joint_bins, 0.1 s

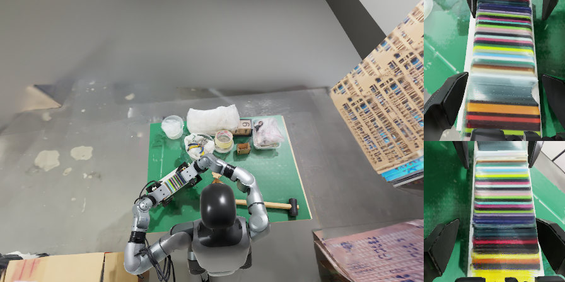R joints -97 -12 62 34 25 4 64, 259 162 44, -24 70 -67, 77 56 31, 81. L joints 39 64 54 -38 -37 24 -50, 208 235 41, 62 -45 -64, -75 -57 -33, 81. Camera -127 39 1052, 51 -2 -86, -4 -100 0

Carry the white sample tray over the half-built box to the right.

128 130 129 132 127 126 129 242 127 129 124 130 129 126 129 242
